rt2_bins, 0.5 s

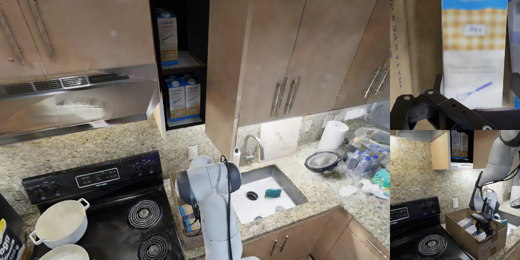R 468 -21 28, 1 18 -98, 100 7 2, 86. Camera -253 157 1198, 81 -15 -57, -18 -98 -1

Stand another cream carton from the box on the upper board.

0 128 132 111 137 130 129 0
